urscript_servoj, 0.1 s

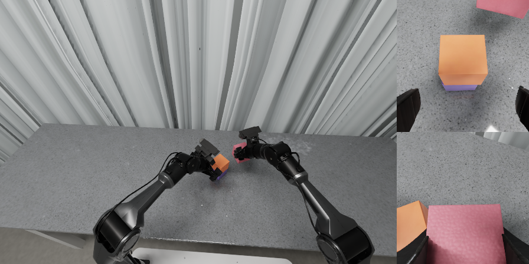R joints 22 96 -95 0 51 4, 422 -109 188, 60 28 -75, 40 -91 -2, 54. L joints -35 97 -84 -15 44 17, 360 27 152, 43 -50 -75, -73 -68 3, 98. Camera -52 62 780, 70 4 -71, 5 -100 0
servoj([0.3826, 1.6801, -1.6655, 0.0051, 0.8891, 0.0739]) # right
rq_move(117) # right
servoj([-0.6137, 1.6859, -1.4713, -0.2671, 0.7609, 0.2965]) # left
rq_move(4) # left

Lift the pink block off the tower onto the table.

servoj([0.3375, 1.6390, -1.5508, -0.1218, 0.8024, 0.2281]) # right
rq_move(148) # right
servoj([-0.6321, 1.7084, -1.5021, -0.2413, 0.7289, 0.2658]) # left
rq_move(1) # left
